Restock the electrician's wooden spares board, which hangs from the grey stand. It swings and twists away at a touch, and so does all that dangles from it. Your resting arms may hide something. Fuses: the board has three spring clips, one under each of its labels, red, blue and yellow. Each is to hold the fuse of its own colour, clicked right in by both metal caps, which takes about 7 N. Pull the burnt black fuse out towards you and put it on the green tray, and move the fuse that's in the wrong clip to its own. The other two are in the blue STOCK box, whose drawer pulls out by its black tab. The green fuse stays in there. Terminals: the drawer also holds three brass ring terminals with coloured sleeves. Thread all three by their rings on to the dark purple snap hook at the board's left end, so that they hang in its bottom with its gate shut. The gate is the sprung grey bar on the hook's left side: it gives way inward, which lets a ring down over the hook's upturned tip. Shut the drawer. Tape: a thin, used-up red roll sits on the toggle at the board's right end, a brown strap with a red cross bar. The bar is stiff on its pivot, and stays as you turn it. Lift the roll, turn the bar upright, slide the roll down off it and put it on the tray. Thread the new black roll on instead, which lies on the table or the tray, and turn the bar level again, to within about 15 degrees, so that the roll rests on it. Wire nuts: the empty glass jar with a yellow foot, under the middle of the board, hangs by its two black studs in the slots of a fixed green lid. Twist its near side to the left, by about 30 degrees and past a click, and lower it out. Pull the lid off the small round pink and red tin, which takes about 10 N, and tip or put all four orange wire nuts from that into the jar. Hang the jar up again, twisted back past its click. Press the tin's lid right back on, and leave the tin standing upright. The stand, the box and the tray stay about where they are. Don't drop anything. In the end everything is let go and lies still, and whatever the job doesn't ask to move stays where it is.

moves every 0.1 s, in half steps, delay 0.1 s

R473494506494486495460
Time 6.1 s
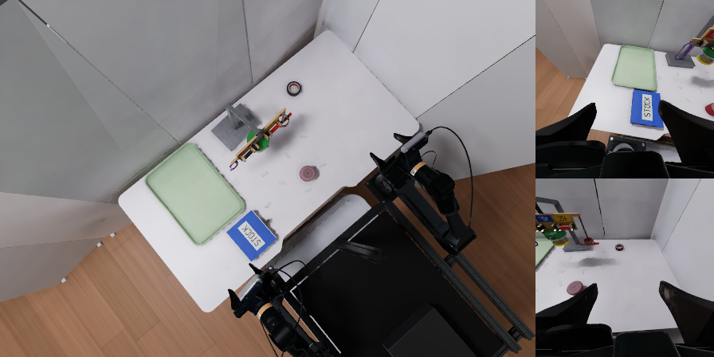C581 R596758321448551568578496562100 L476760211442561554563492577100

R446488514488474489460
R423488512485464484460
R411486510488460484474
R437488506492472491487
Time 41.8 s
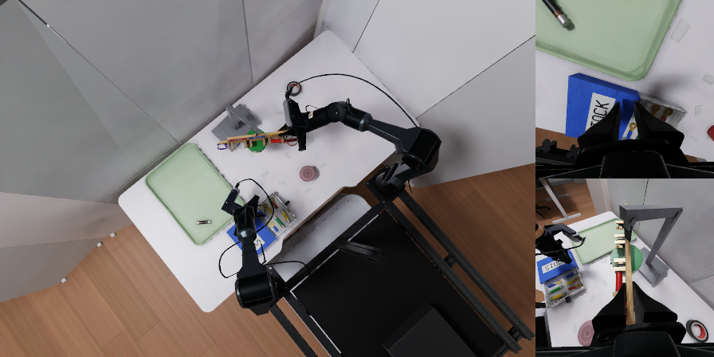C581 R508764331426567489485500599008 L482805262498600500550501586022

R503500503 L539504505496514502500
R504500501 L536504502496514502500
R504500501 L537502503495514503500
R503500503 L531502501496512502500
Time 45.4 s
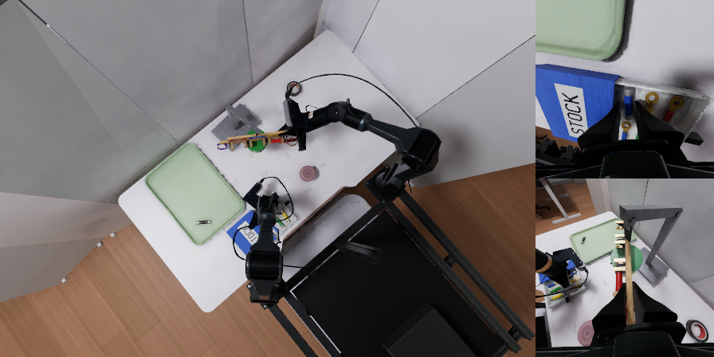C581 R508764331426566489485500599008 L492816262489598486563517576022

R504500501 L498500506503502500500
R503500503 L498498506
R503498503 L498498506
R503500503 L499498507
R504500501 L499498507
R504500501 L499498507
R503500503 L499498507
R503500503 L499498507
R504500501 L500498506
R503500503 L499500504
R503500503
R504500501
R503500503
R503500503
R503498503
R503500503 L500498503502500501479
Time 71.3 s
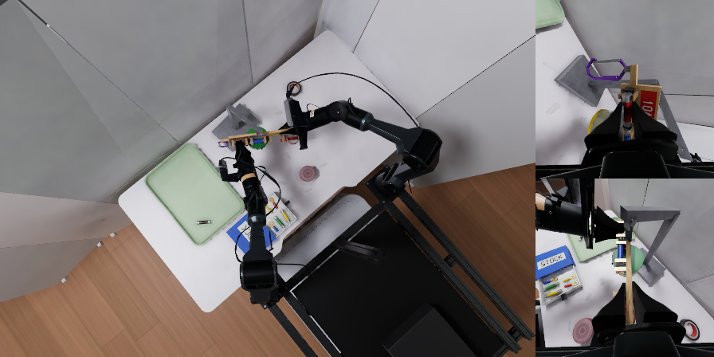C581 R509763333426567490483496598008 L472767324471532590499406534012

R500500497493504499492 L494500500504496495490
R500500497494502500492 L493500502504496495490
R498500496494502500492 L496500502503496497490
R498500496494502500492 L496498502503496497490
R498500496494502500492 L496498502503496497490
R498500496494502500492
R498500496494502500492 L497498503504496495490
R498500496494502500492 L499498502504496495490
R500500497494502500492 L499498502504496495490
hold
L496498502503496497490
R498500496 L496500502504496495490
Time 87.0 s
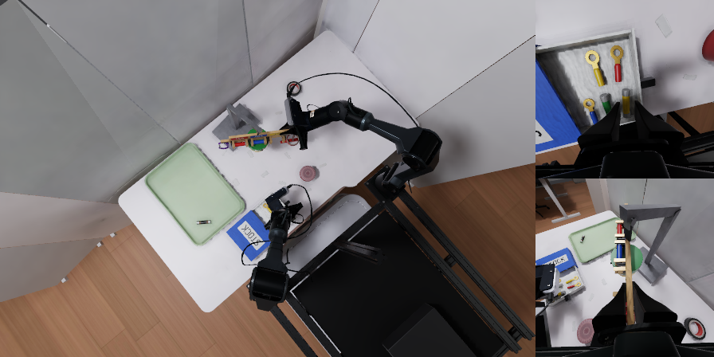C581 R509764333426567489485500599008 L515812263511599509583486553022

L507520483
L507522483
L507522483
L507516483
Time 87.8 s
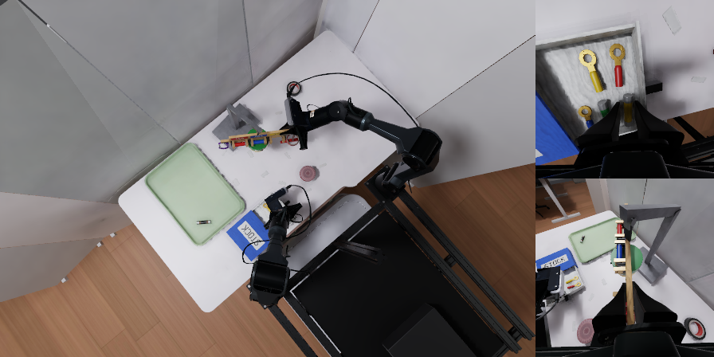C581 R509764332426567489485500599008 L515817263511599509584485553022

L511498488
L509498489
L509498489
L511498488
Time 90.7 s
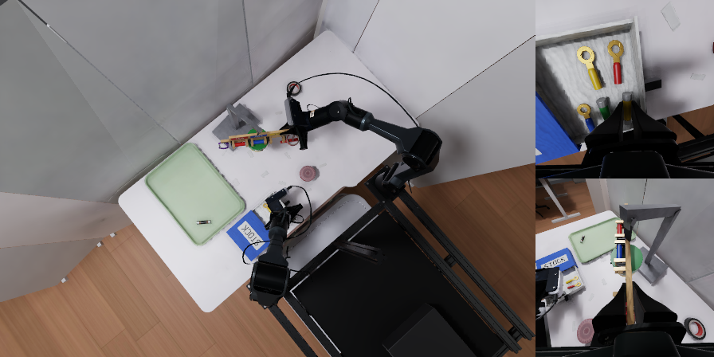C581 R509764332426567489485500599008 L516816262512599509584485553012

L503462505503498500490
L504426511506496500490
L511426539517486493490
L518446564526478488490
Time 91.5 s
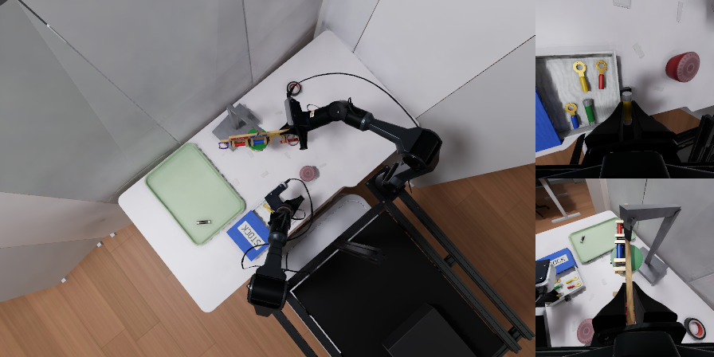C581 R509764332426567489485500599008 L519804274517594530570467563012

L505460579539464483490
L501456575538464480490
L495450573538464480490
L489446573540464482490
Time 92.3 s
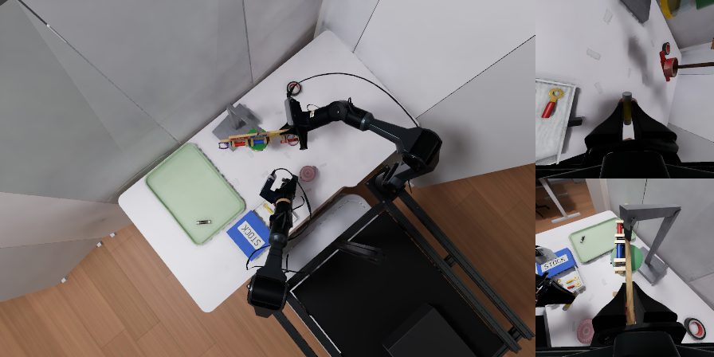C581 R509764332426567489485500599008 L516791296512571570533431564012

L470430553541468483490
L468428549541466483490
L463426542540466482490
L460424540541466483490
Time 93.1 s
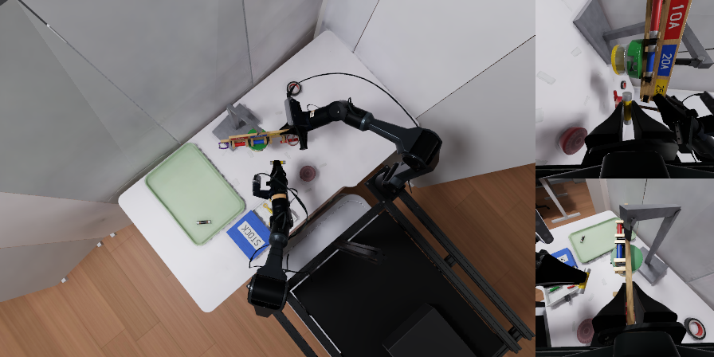C581 R509764332426567489485500599008 L504772310490537592499407537012

L499478552515490495490
L503482545510494498490
L502484537508496499490
L502486531508498499490
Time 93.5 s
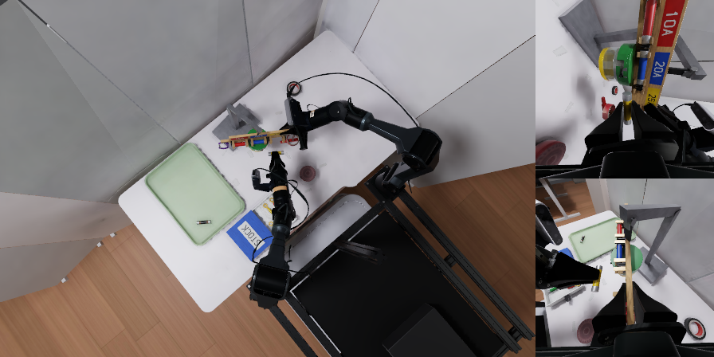C581 R509764332426567489485500599008 L504771317487533593495406533012

L502488528507498501490
L500486527508496499490
L502484523509498502490
L495480514509498502490
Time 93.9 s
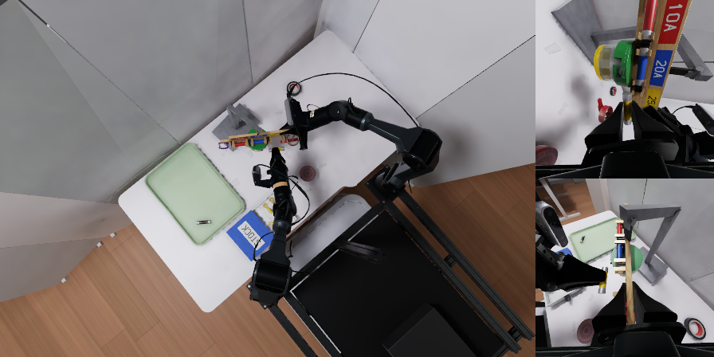C581 R509764332426567489485500599008 L504771320486532594494405532012

L492478509509498502490
L493480508509498502490
L495480509509498502490
L498482509509498502490
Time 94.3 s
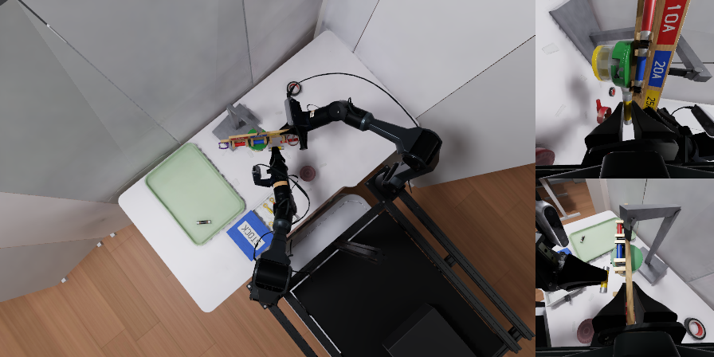C581 R509764332426567489485500599008 L504771320486532594494405531012

L499484507507500501490
L499484507507500501490
L498486506507500501490
L499486507506500502490
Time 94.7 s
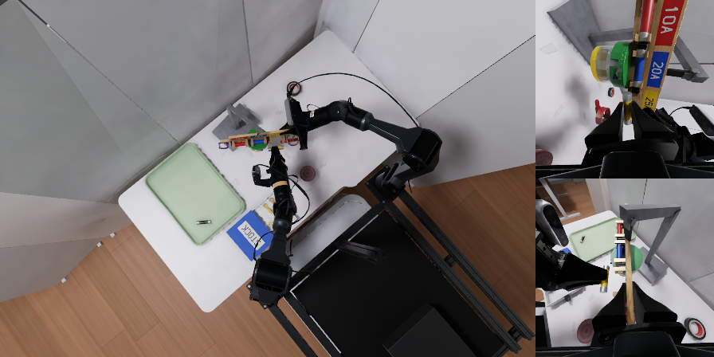C581 R509764332426567489485500599008 L504770320485531594494405530012

L499486507
L499486507
L499486507
L498486506
L498486506
L498486506
L499486507
L499486507
L499488507
L498488506
L499488507
L500488506
L500488506
L499488507
L498488506
L499488507
L509490514504502511490
L517492520503502518490
L519492524501502520490
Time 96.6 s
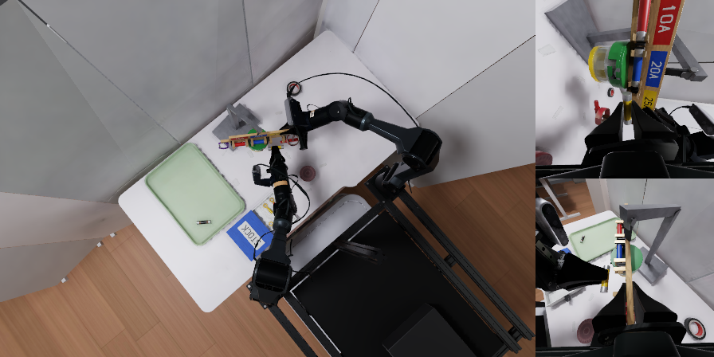C581 R509764332426567489485500599008 L504770321485530594497405530012

L517494517501502514490
L505496515502500507490
L495498514500500503490
L494500513
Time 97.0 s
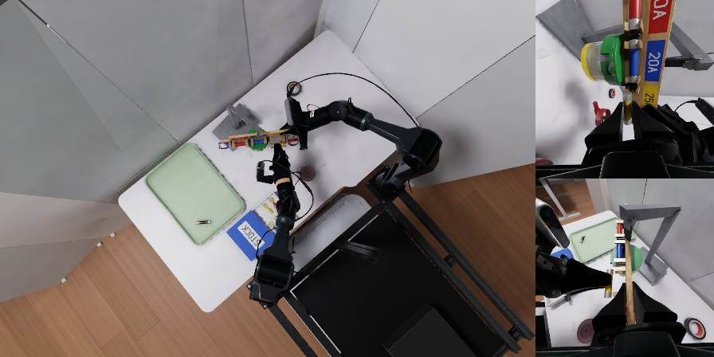C581 R509764332426567489485500599008 L506770323484530594504405531012

L497498516
L503496518502502504490
L504494514
L505492507503502500490
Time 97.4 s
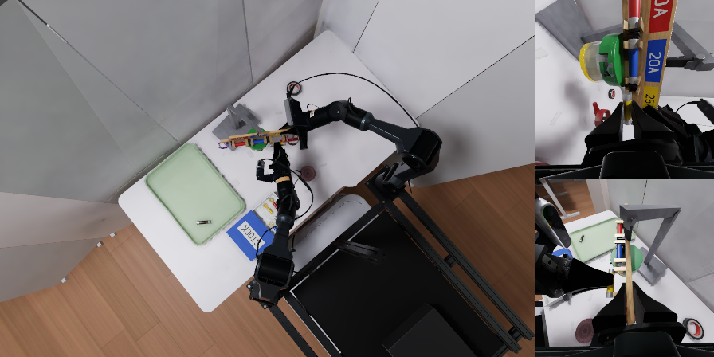C581 R509764333426567490484498599008 L505770324484530594504405531012

L503494505
L503494505
L503494505
L503494505
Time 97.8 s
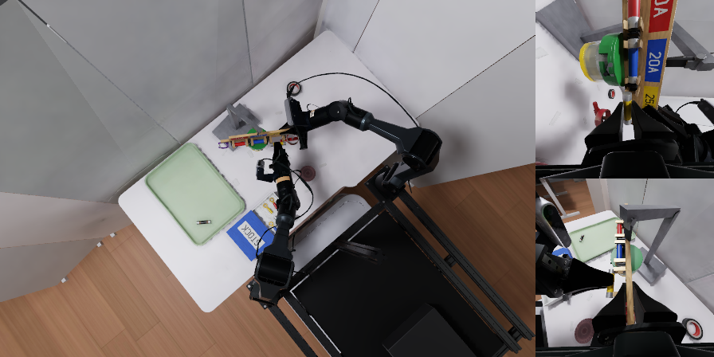C581 R509764333426567490484498599008 L505770324484530594504405531012

L503494505
L503494505
L503494505
L503494505
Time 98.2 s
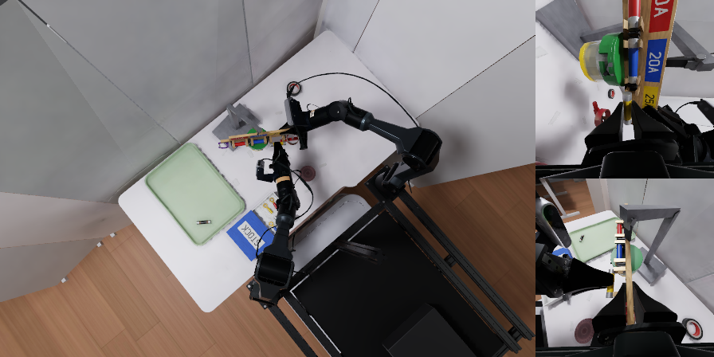C581 R509764333426567490484498599008 L506770324484530594503405531012

L502496504
hold
hold
hold
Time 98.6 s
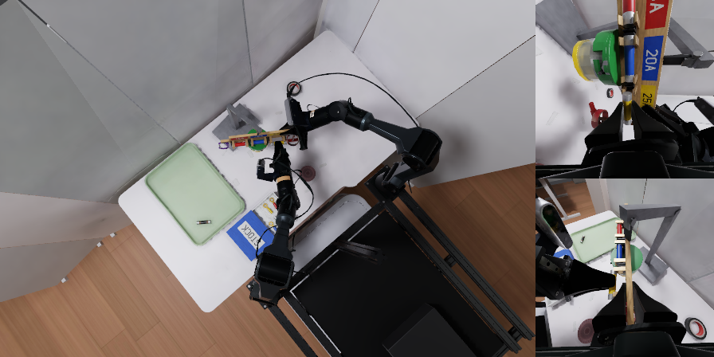C581 R509764332426567489485500599008 L506769325485529595505405530012

hold
L495504514497498500490
L492508527496496499490
L492508522
L489506525
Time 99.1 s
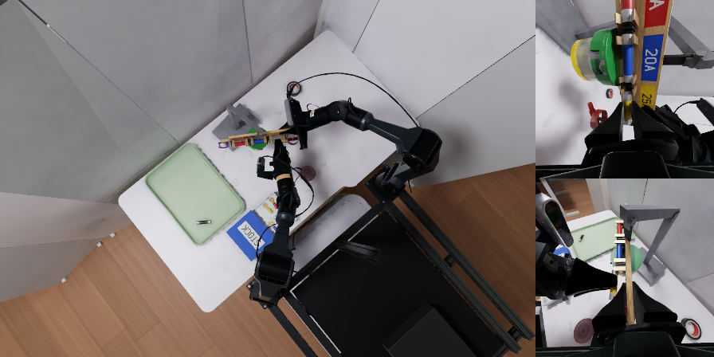C581 R509764334426567491483495598008 L506769327484529594504405530012

R501500493490504499492 L489506528
R501502490489504498492 L489506528
R502502489484506497492 L489506522
R503502484480508498492 L491506516
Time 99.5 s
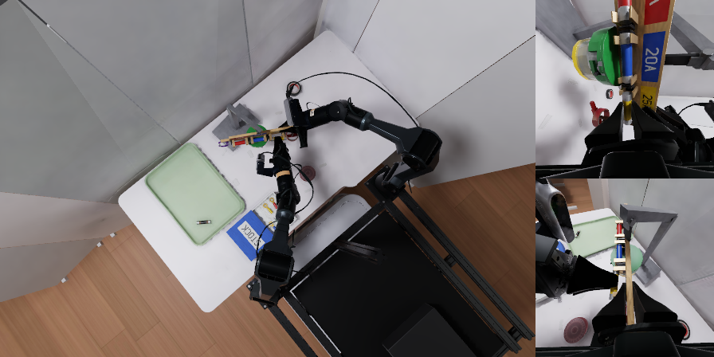C581 R509764335426567493481489598008 L506769329485530594504405531012

R502502483477508499492 L492502509
R502504483477508499492 L495500503
R503504481479508497492 L496498499501496498490
R503504481479508497492 L497494495
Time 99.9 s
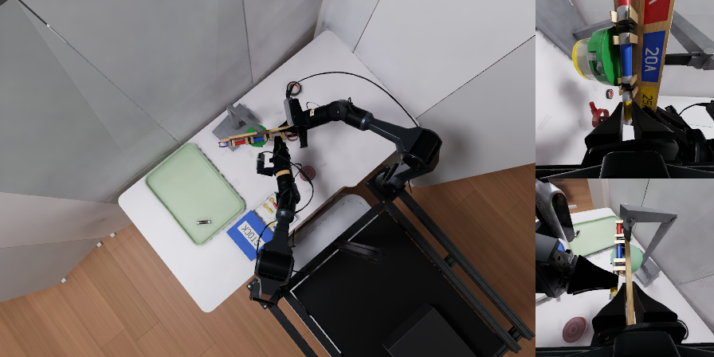C581 R509764335426567493481489598008 L506769329485530594504405531012

R502502483477508499492 L498496496
R502502483480508498492 L497498500503498500490
R502502486483506498492 L496500505502500501490
R502502486483506498492 L496500505
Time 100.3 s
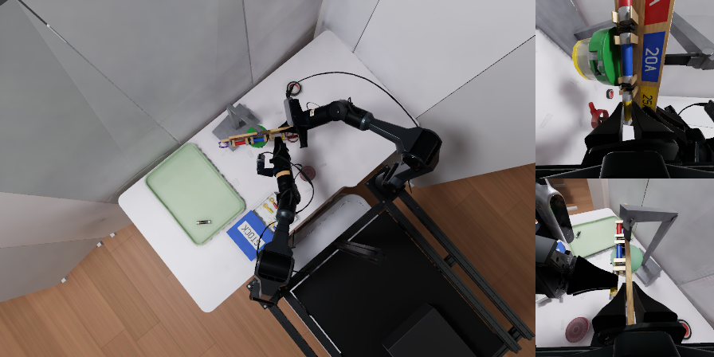C581 R509764335426567493482491598008 L506769328484531594504405532012

R502502486483508498492 L496500505
R502502486483506498492 L496500505
R502502486483506498492 L496500505
R502502486483506498492 L496500505
R502502486483508498492 L496500505
R502502486483508498492 L496500505
R502502486483506498492 L496500505
R502502486483506498492 L496500505
R502502486483506498492 L495500506
R502502486483506498492 L496500505
R502502486483506498492 L496500505
R501502487483506498492 L495500506
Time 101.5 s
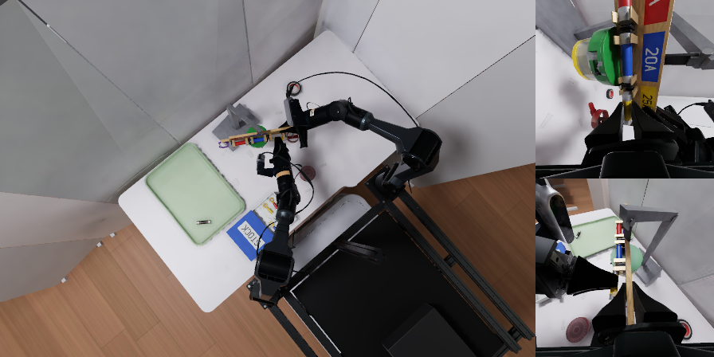C581 R509764335426567492482491598008 L506769328485531594504405532012

R502502489484506500492 L495500506
R502502489486506498492 L495500506
R502502489486506498492 L495500506
R502502489484506500492 L493500502503502500490
R502502489484506500492 L490500496504506498490
R502502489486506498492 L494504510501502498490
R501502490489504498492 L497506524498496499490
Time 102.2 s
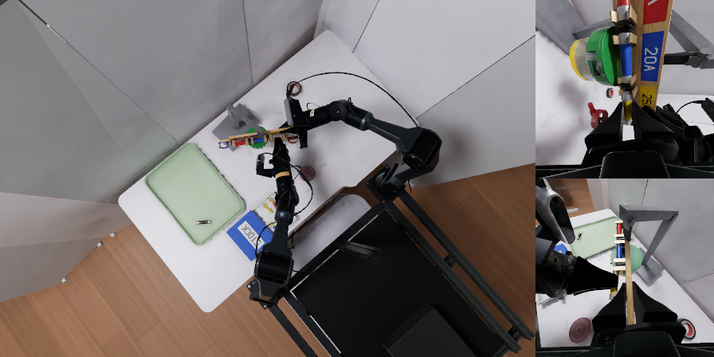C581 R509764334426567491483494598008 L506769328487530595505405531012

R501502493490504499492 L499508528497492500490
R501502490489504498492 L499506526499494502490
R502504486486504498492 L498506520
R503504481484504497491 L496504510500496500490
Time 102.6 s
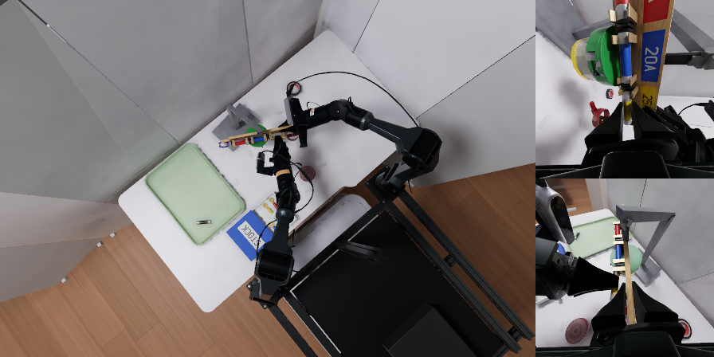C581 R509763335426567493483491598009 L506769330485531594504405532012

R503504481484504497491 L495500503503496500490
R503504481484504497491 L494498498
R503504481484504497491 L492496493504496498490
R502504483486504498491 L492496493504494498490
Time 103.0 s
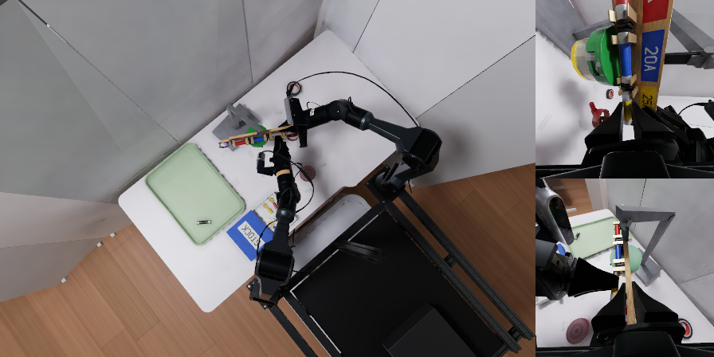C581 R509763335426567492484494599009 L506769329485531594505405532012

R502504486489502498491 L493498499503496500490
R501504487493500499491 L493502505
R501504487493500499491 L495502506
R501504487493500499491 L493500505
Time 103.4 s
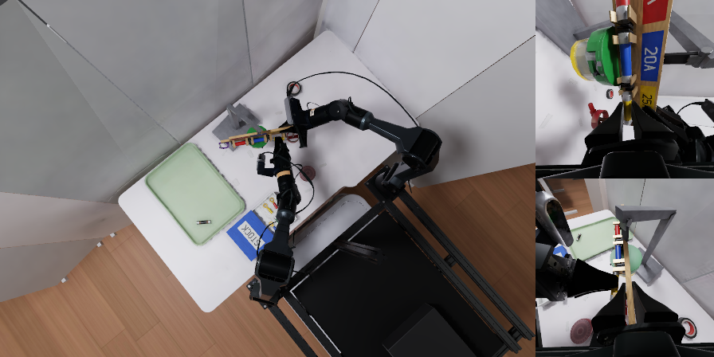C581 R509764335426567492485495599009 L506769329484531594504405532012

R501504487493500499491 L493500505
R501504487493500499491 L493500505
R501504487493500499491 L493500505
R501504487493500499491 L493500505
R501504487493500499491 L493500505
R501504487493500499491 L493500505
R501504487493500499491 L493500505
R501502487493500499491 L493500505
R501502487493500499491 L493502505
R501504487493500499491 L493500505
R501504487493500499491 L493500505
R501504487493500499491 L498498496504498498490
R501504487493500499491 L502494489507500498490
R501504487493500499491 L501494487507500498490
R501502490 L502496486505500497490
R500502494 L500496484
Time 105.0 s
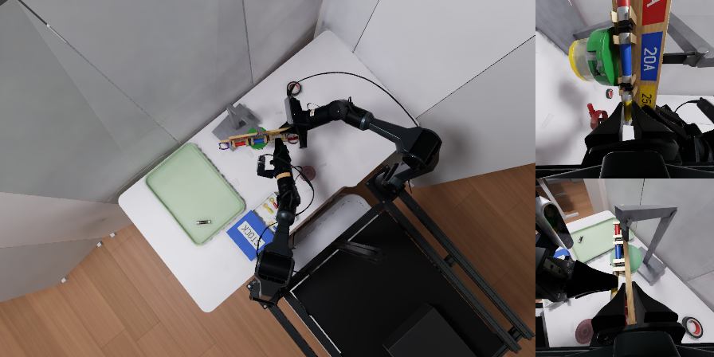C581 R509764333426567490487500599009 L506769327485529595505405530012

R500502497 L498496485
R498502499507496501491 L495496482
R499502502507496501492 L494500489
R499502504509498502492 L493504496501496498490
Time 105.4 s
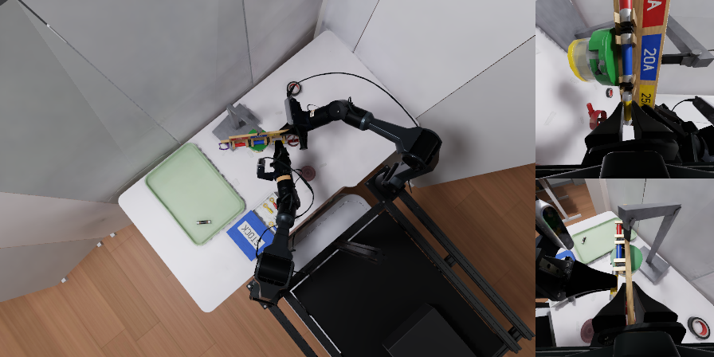C581 R510764332427567488486503599008 L506768325485528595505404529012

R499500507509498502492 L493504499
R499502507510498501492 L493502499
R499502507511498502492 L493502499
R499500507509498502492 L493504499
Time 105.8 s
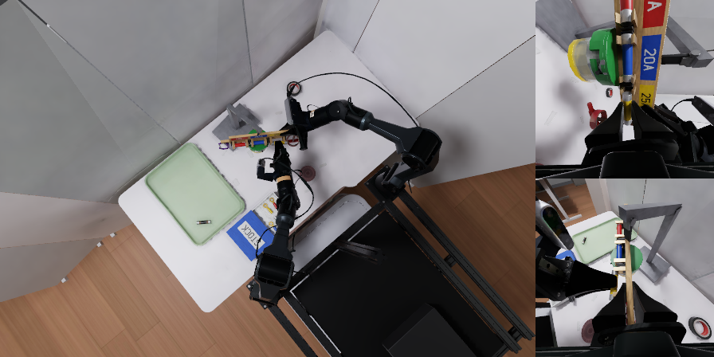C581 R510764332427567487486503599008 L506768325486528595504404529012

R498500509510498501492 L493502499
R499502507510498501492 L493502499
R499500507509498502492 L493504499
R499500507509498502492 L493504499
R499500507511498502492 L493502499
R499502507510498501492 L493502499
R499500507510498501492 L493504499
R499500507509498502492 L493504499
R499500507509498502492 L493502499
R499502507511498502492 L489506509498496499490
R499500507511498502492 L486510519496496499490
R499500507510498501492 L483510525496494499490
R499502504507498501492 L482510530496494499490
R499502502 L481508531
L480508535
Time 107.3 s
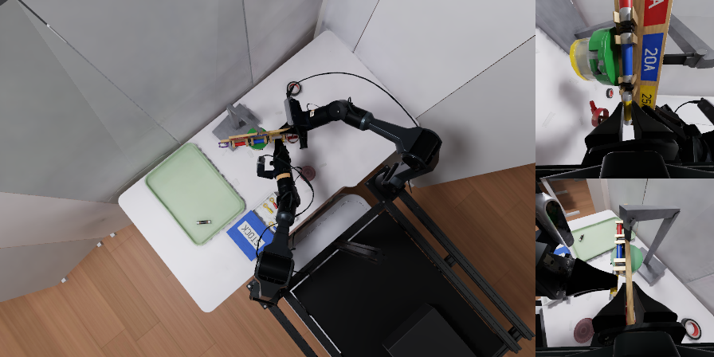C581 R509764334426567491483495598008 L506769327485530594504405531012

R501502493493504499492 L481508528
R502502489489504498492 L482508521
R502502486486504498492 L483508517
R502502486486504498492 L484504510
